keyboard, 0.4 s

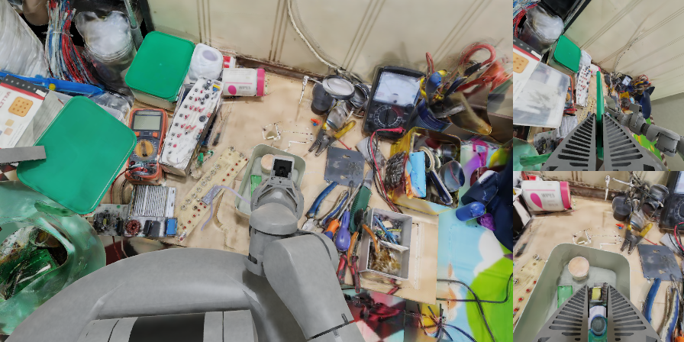R 113 801 268, 17 83 53, 98 -9 -17, 31. L -307 544 221, 75 53 39, 63 -75 -20, 9. Camera 835, 7 94 35, 100 -7 0

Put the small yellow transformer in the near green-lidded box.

R> f2 w1 z15 L> x9
